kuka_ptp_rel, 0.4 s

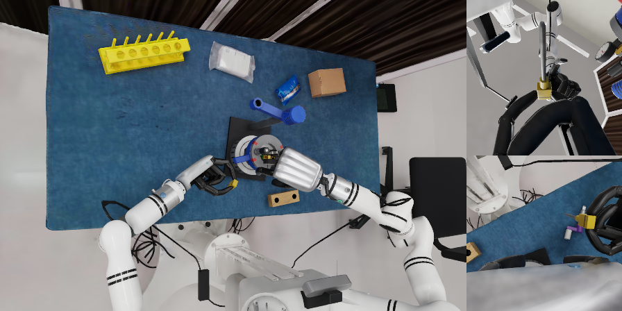R joints 47 -111 83 -111 53 53 181, 339 76 237, -29 26 -92, 46 88 10, 43, tips -13 93 124, -29 128 147, -26 72 85, -38 80 64, -56 81 57. L joints -5 -105 -84 -63 -132 66 185, 324 159 207, -23 -80 55, 85 -44 -29, 16, tips 21 98 107, 47 119 135, 41 79 83, 54 82 67, 68 86 54. Camera 345 507 967, 6 -42 -91, -1 -91 42

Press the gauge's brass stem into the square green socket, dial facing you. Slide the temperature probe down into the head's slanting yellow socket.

R: PTP_REL {A1 -0.16, A2 0.31, A3 -0.21, A4 0.33, A5 -0.05, A6 -0.72, A7 4.12}
R: GRIP(49.8)
L: PTP_REL {A1 1.41, A2 -3.51, A3 4.67, A4 -10.68, A5 4.53, A6 -10.30, A7 -4.89}
L: GRIP(0.0)
